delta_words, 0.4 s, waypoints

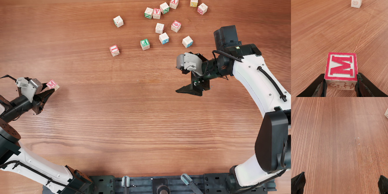R 90 743 303, -76 65 2, 4 2 100, 81. L -384 845 310, 59 43 68, 75 3 -66, 29. Camera 905, -3 95 31, 100 3 0

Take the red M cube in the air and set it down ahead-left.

R right 0 open 1 L left 16 down 28 near 3 tipnear 2 ccw 3 tipright 2 close 29
